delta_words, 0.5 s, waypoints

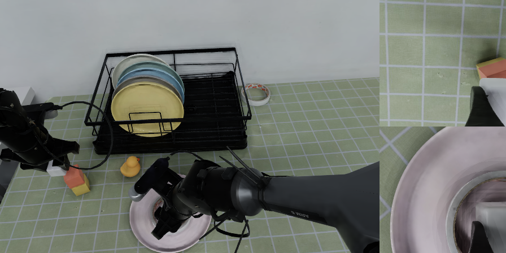R -63 562 252, -32 92 23, 59 0 81, 43. L -313 493 328, 0 98 18, 100 -2 9, 32. Camera 599, -3 75 66, 100 4 0

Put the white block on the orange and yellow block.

R right 4 down 9 near 3 tipnear 3 tipright 5 open 13 L right 24 down 5 near 6 tipaway 1 ccw 17 tipleft 1 close 32
